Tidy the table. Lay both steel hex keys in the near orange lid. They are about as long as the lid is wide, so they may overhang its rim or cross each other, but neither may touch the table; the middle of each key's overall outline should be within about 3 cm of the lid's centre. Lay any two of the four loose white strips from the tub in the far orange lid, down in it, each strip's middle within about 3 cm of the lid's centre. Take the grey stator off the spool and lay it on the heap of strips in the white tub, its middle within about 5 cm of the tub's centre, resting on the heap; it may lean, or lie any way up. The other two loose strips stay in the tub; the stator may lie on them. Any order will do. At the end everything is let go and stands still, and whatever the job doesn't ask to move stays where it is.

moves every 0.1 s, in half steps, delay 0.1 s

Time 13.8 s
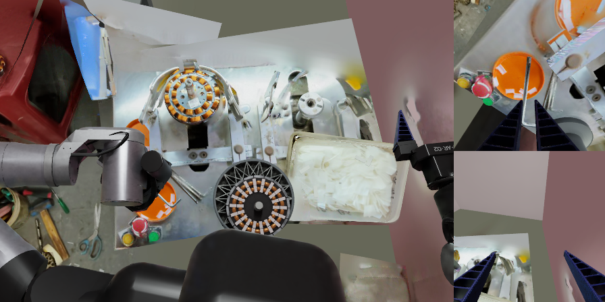C577 R594689313490527596599498510104e595701190 L461743279500600501557499582019e395660272

L481524490501504504490
L484522491
L484522491500504502490
L484524491
L481526490501504504490
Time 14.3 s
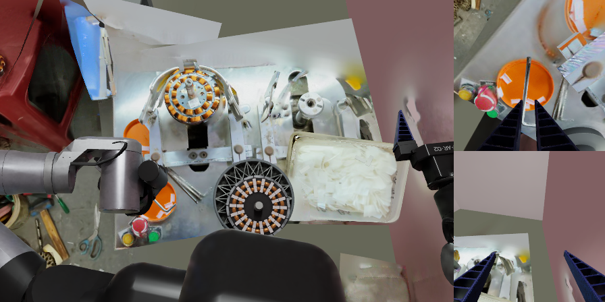C577 R594689313490527596599498510104e595701190 L457748277498600503559499580019e393662270

L482526492
L486522491499504502490
L490522494
L496522499
L498514499500500500514
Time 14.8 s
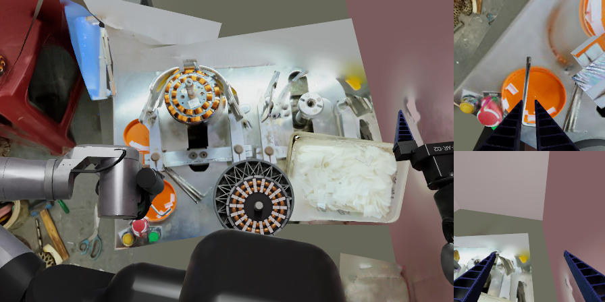C577 R594689313490527596599498510104e595701190 L454754276497600503562500579019e392664268

L498506499500500500509
L498502500500500502507
hold
hold
hold
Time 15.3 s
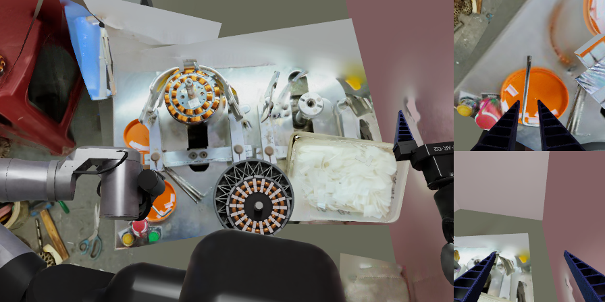C577 R594689313490527596599498510104e595701190 L454755275497600503562500578028e393665268

L499486502
L499472502
L526460506500506498500
L552458511497512497500
L567456515497514495500
